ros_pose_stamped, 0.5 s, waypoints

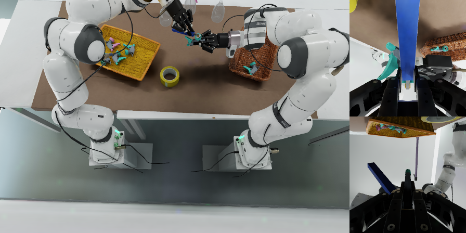R 435 -67 201, -10 99 0, -99 -10 -1, 15. L 462 -37 241, -44 -62 -65, 80 -61 3, 20. Camera -278 19 1054, 33 1 -94, 3 -100 0
right_pose: {position: {x: 0.4350, y: -0.0666, z: 0.2014}, orientation: {x: -0.526, y: 0.472, z: 0.525, w: 0.475}}
right_gripper: {position: 0.0146}
left_pose: {position: {x: 0.4621, y: -0.0372, z: 0.2409}, orientation: {x: 0.818, y: 0.397, z: -0.366, w: 0.199}}
left_gripper: {position: 0.0201}

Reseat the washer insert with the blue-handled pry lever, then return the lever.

right_pose: {position: {x: 0.4352, y: -0.0666, z: 0.2011}, orientation: {x: -0.526, y: 0.472, z: 0.524, w: 0.475}}
right_gripper: {position: 0.0004}
left_pose: {position: {x: 0.4660, y: -0.0357, z: 0.2392}, orientation: {x: 0.816, y: 0.388, z: -0.379, w: 0.200}}
left_gripper: {position: 0.0004}
